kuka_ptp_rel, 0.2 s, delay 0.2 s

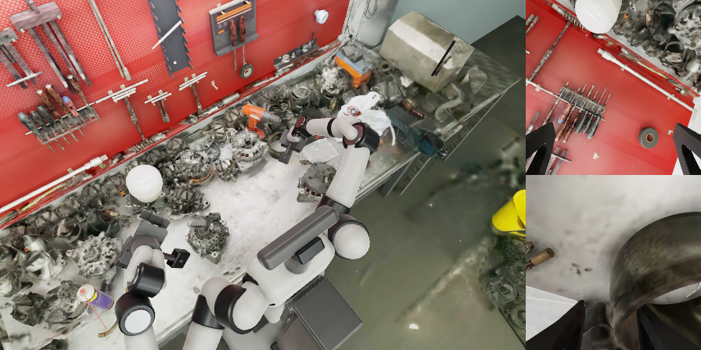R joints 51 141 38 -99 8 -8 -43, 447 -430 47, 12 -21 -97, 88 47 0, 39. L joints 46 69 127 -142 27 -37 -87, 279 253 454, 79 -1 -62, -32 85 -42, 89. Camera -135 204 1232, 40 -32 -86, -60 -80 2

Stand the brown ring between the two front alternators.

R: PTP_REL {A1 0.69, A2 2.11, A3 -0.89, A4 1.13, A5 1.56, A6 -0.25, A7 1.68}
R: GRIP(40.0)
